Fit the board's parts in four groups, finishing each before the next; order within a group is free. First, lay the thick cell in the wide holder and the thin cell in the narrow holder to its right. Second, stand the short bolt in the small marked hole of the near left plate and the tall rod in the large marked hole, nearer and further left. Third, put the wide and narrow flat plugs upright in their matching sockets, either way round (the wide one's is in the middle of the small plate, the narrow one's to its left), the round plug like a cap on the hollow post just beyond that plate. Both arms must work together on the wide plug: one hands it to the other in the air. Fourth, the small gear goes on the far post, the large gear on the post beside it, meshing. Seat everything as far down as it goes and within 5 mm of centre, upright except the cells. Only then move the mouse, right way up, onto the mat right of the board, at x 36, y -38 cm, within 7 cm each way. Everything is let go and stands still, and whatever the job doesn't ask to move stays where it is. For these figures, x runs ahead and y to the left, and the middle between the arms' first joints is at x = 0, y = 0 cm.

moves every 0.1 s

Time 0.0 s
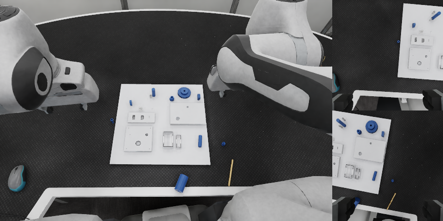C559 R553629344499600496599502515079e569541233 L431627328500600498599500512078e445541215

R496511498498501500500
R493522497496503499500
R488536494494505499489
R484547493493506499489
R481551493493506499500
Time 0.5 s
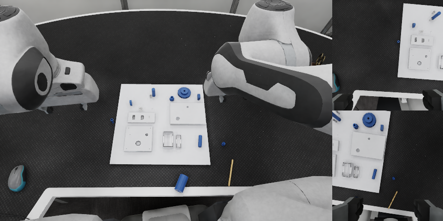C559 R551635343500600492599501512060e569540237 L431627328500600498599500512078e445541215

R480553493493507500491
R480553493493507500486
R480553493492508500493
R480553493492508500492
R480554493492508500485
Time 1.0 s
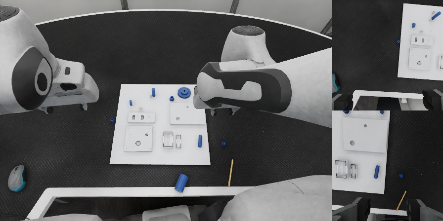C559 R545654340500598481600501505034e565536253 L431627328500600498599500512078e445541215

R480553493492508500493
R480554493492508500509
R480554492492508500500
R480554493492508500500
R481550494493507500500
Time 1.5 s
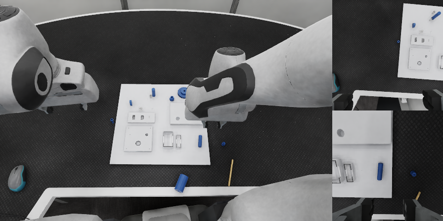C559 R540669337499596473600500497034e561535270 L431627328500600498599500512078e445541215

R482545497493506500500
R484538499494506500500
R486532501495505500500
R488527501497505500500
R490520501498504500500
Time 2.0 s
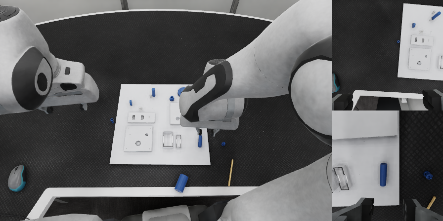C559 R537682335498594466600500492034e557538287 L431627328500600498599500512078e445541215

R491517501499503500500
R492515501499503501500
R492514501499503501500
R493514500499503501500
R493515500
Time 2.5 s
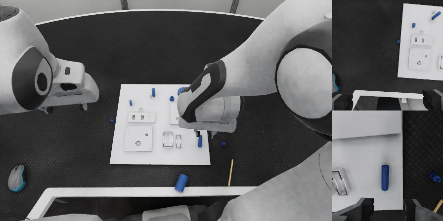C559 R536686335497593464600500490034e556540291 L431627328500600498599500512078e445541215

R493515500499502500500
R494512500
R494509501
R495507501
R495505501
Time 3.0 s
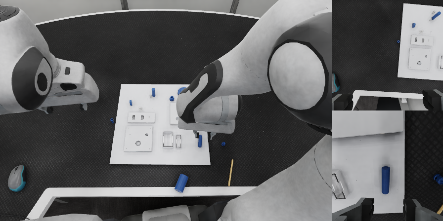C559 R535688335497593462599499490034e555541295 L431627328500600498599500512078e445541215

R495505501
R495505500
R496504500
R497503500
R498502500
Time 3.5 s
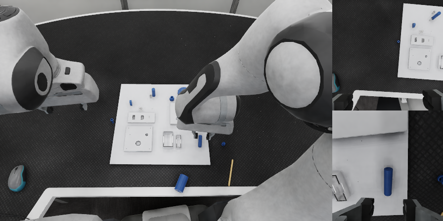C559 R534689335496593463599500489034e554541296 L431627328500600498599500512078e445541215

hold
hold
hold
hold
R500507500
R500513501
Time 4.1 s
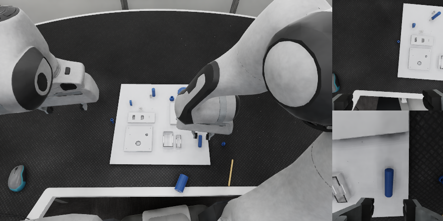C559 R534690335496593463599500488034e554542297 L431627328500600498599500512078e445541215

R500515500
R500517500
R500515500
R500514501
R500511501
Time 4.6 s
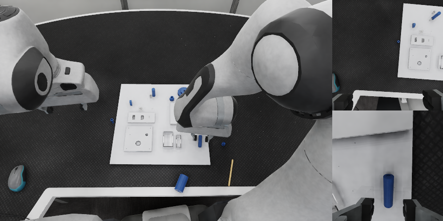C559 R534695335496593463599499487034e553544301 L431627328500600498599500512078e445541215

R500510501
R500510501
R500508501
R500507501
R501506501
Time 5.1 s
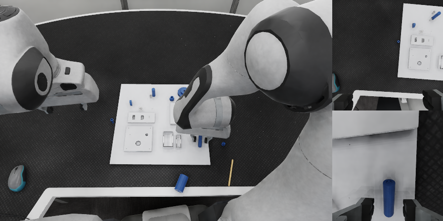C559 R534698335496593463599499487034e552546305 L431627328500600498599500512078e445541215

R501504501
R501503501
hold
hold
hold
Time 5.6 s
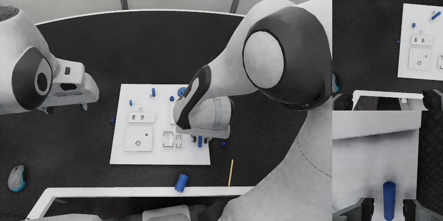C559 R534699335497593463599498487034e551547306 L431627328500600498599500512078e445541215

R501500500500498502472
R501500500500498502472
R501500500500499501485
R501500500500499501494
R501500500500500500494
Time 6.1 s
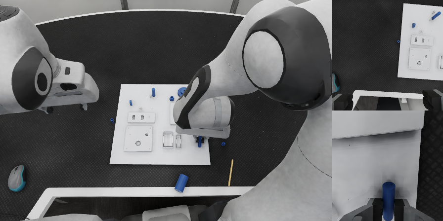C559 R533699335496593463599500488012e551547306 L431627328500600498599500512078e445541215

R501500500500500500494
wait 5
R500487500
R499473500
R486466499498497500490
R473461497495495500490
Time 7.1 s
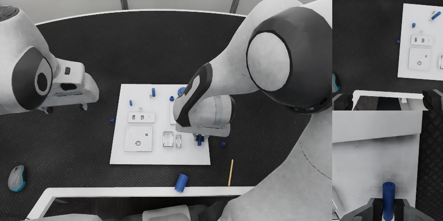C559 R532696336495593463599501489012e552545303 L431627328500600498599500512078e445541215

R468463495495494500490
R461472495494494499490
R460480494494495498490
R462487494494496498490
R473491495495497498490
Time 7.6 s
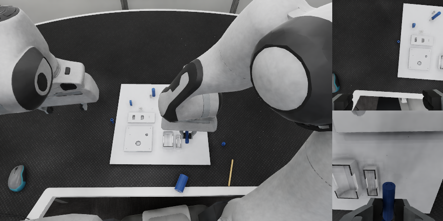C559 R519688335497591458600502498012e550543298 L431627328500600498599500512078e445541215

R478498495495498497490
R482503496494499497490
R484505496494499497490
R488508497495500497490
R493509497496500497490
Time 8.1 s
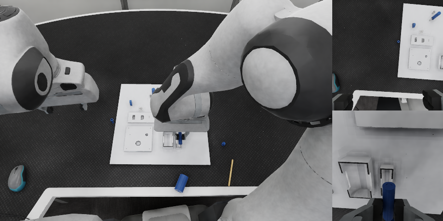C559 R513690334498590456600502501012e548545301 L431627328500600498599500512078e445541215

R496507498497501497490
R497507498498501497490
R498507499498501497490
R498505499
R498505500
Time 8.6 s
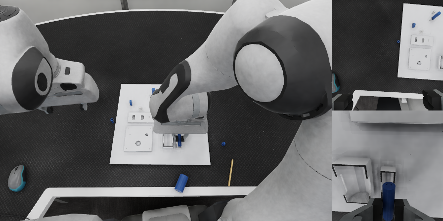C559 R513693333499588453600502501012e547547304 L431627328500600498599500512078e445541215

R498505500
R499505501
R499504501
R499503501
hold
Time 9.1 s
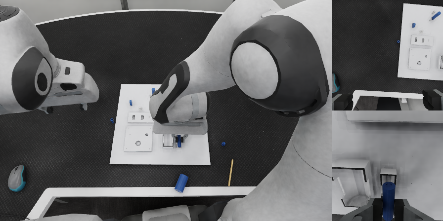C559 R513694333499588453600502500012e546548305 L431627328500600498599500512078e445541215

hold
hold
hold
R500501500
R500503500501500498490
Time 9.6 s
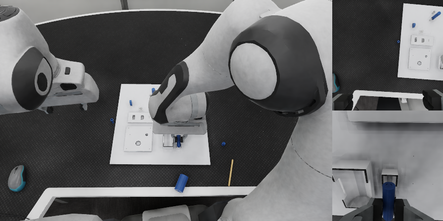C559 R512694333499588453600501499012e546548305 L431627328500600498599500512078e445541215

R501504500
R502505501
R502505501
R502504502
R502503503
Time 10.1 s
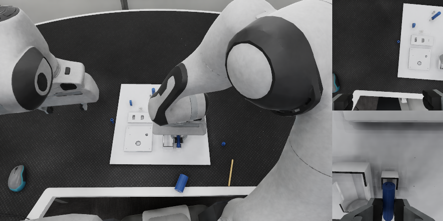C559 R512696333500589454600500499012e545549306 L431627328500600498599500512078e445541215

R502502504
R502501505
R502501505
R501501505
R501500504
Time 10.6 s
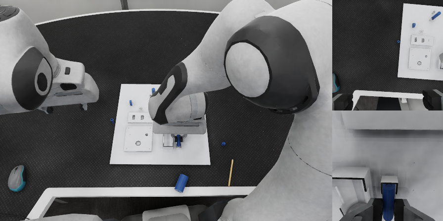C559 R512696334500589454600500500012e545549307 L431627328500600498599500512078e445541215

R501500503503499500490
R501500503505499500490
R501501502508499499490
R501502502510500499490
R501502501510500500490
R501502500509500500490
R501502500507500500490
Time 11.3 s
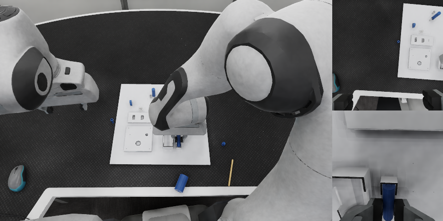C559 R512697334500592461600500500012e544548305 L431627328500600498599500512078e445541215

R501501500505500500490
R501501501504500500490
R500501501
R500501501
R500501501
R500501501
R500500500501500506490
R500499500500500513490
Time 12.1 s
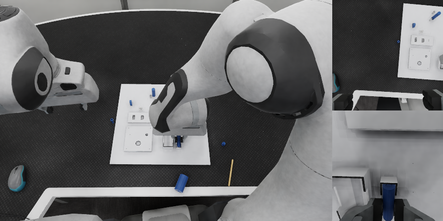C559 R512697334500593462600500500012e544548305 L431627328500600498599500512078e445541215

R500499500501500519490
R500498500501500523490
R500498500502499522490
R500499500503499520490
R500499500503499514490
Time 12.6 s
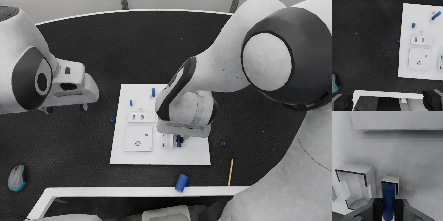C559 R512696334479590461597522498012e550548307 L431627328500600498599500512078e445541215

R500499500503499510490
R500500500502499506490
R500500500502499504490
R500500500502499503514
R500500500502499503514
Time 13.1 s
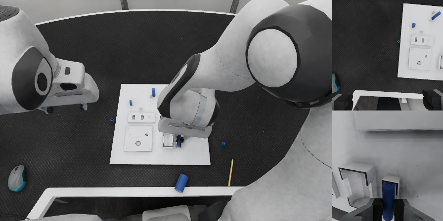C559 R512696334473588462596529499018e552548308 L431627328500600498599500512078e445541215

R500500500502499502514
R502501499
R502501499
R502501499
R502496499500500499500
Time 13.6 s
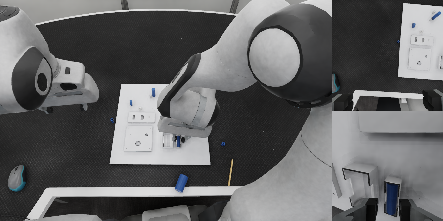C559 R512696335472589463595530500025e552548308 L431627328500600498599500512078e445541215

R502491498499500497500
R500487498499500489500
R500483498498500481500
R499479498498500474500 L507505497500501500500
R497476498498501471500 L513509494499502500500
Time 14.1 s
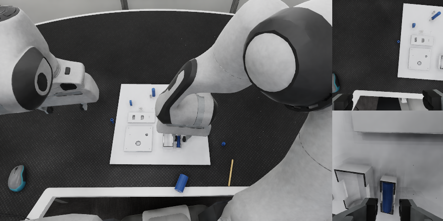C559 R513695334486592462599516501025e550547305 L431627328500600498599500511078e445541215

R500467502500501478500 L525517489498504500500
R505460507501502486500 L535524484498506500500
R510458510502502492500 L537526483498506499500
R520459519503502494500 L538527482499505500495
R526462526505501494500 L538527481499505500495
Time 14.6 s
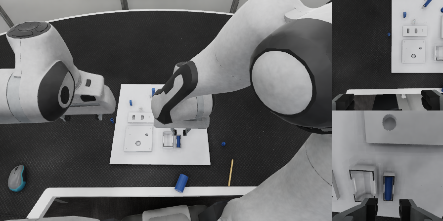C559 R513687338496594465600504501025e549543298 L441634325500600494600500504075e444541214

R530465530506501495500 L539528480499505500500
R525472523504501495500 L530522484500504499500
R526474525504501495500 L530522484500504499496
R527475527504500496500 L531523484500504499500
R530475532505500496500 L536526482499504500500
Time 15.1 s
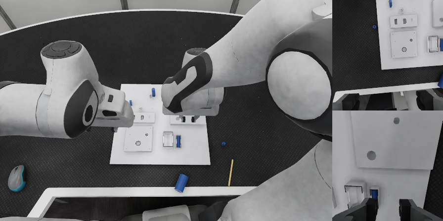C559 R522680350497597474600503500025e553541293 L454642319500600492600500496065e442541214

R525477526503500497500 L529523485499503500500
R526477528504500497500 L530524485499503500496
R527477529504499497500 L532526486499504500500
R530475533505499496500 L536529484498505500500
R525478526504499496500 L530525487498504500500
